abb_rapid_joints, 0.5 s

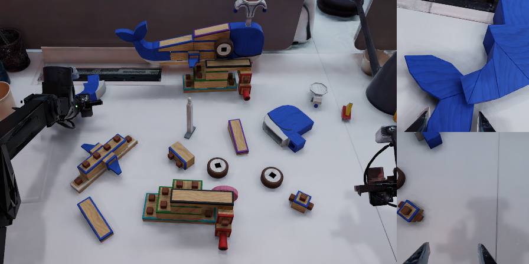R joints -10 74 60 -40 -9 -13, 343 -335 167, 57 5 -82, 10 -99 0, 40. L joints 2 149 125 -19 -8 -7, 665 344 16, 68 16 -71, 22 -98 0, 40. Camera 6 2 707, 64 0 -77, 1 -100 1
T_ROB_R: MoveAbsJ [-10.5,73.9,59.9,-40.1,-8.7,-12.9], vmax, fine, tool0;
T_ROB_R: g_MoveTo 39.7;
T_ROB_L: MoveAbsJ [1.9,149.0,125.2,-19.4,-8.4,-7.4], vmax, fine, tool0;
T_ROB_L: g_MoveTo 40.5;

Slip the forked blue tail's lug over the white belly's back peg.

T_ROB_R: g_MoveTo 39.2;
T_ROB_L: MoveAbsJ [1.9,149.0,125.3,-19.7,-7.9,-7.2], vmax, fine, tool0;
T_ROB_L: g_MoveTo 17.0;
